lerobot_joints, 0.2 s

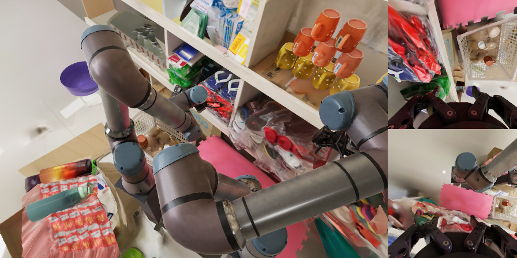R joints 45 -125 105 -70 -90 -45, 253 -344 1077, 0 0 -100, -1 100 0, 88. L joints 55 -82 141 -157 -49 -99, 491 317 762, 46 49 -74, -87 44 -24, 88. Camera -248 -144 1723, 49 28 -82, 49 -87 0
{"right_j1.pos": 45.2, "right_j2.pos": -124.8, "right_j3.pos": 105.2, "right_j4.pos": -69.7, "right_j5.pos": -90.1, "right_j6.pos": -44.8, "right_grip.pos": 100, "left_j1.pos": 55.5, "left_j2.pos": -81.9, "left_j3.pos": 141.4, "left_j4.pos": -156.9, "left_j5.pos": -49.2, "left_j6.pos": -99.3, "left_grip.pos": 100}

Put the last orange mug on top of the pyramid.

{"right_j1.pos": 45.2, "right_j2.pos": -124.8, "right_j3.pos": 105.2, "right_j4.pos": -69.7, "right_j5.pos": -90.1, "right_j6.pos": -44.8, "right_grip.pos": 100, "left_j1.pos": 67.5, "left_j2.pos": -64.2, "left_j3.pos": 135.6, "left_j4.pos": -166.5, "left_j5.pos": -53.7, "left_j6.pos": -97.6, "left_grip.pos": 100}
